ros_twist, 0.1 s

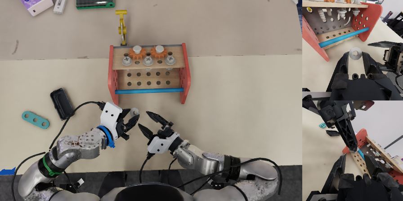R 239 3 119, 66 74 -15, 67 -48 56, 45. L 257 40 121, 59 -61 -52, -57 -78 27, 32. Camera 103 -6 847, 26 -1 -97, -2 -100 1

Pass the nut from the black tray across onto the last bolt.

right_twist: {linear: {x: 0.000, y: 0.000, z: 0.000}, angular: {x: 0.00, y: 0.00, z: 0.00}}
right_gripper: {position: 0.046}
left_twist: {linear: {x: 0.002, y: 0.004, z: 0.002}, angular: {x: 0.00, y: 0.00, z: 0.00}}
left_gripper: {position: 0.000}
